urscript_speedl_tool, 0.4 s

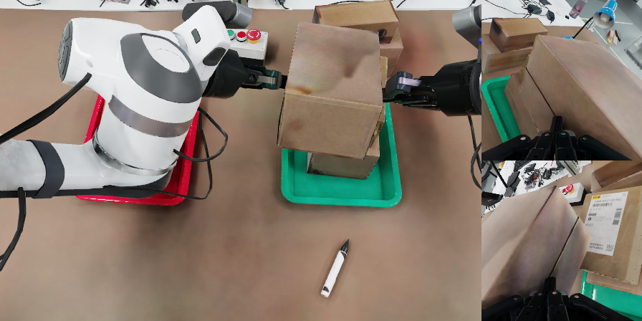R 224 536 422, -60 67 43, 78 61 14, 0. L 67 534 451, 76 56 34, 64 -52 -57, 0. Camera 860, 0 87 49, 100 0 0

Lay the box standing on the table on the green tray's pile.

speedl(in_tool([0.085, 0.081, 0.003, 0.00, 0.17, -0.15]), a=5) # right
rq_move(255) # right
speedl(in_tool([0.066, -0.015, 0.097, 0.00, 0.15, 0.16]), a=5) # left
rq_move(253) # left
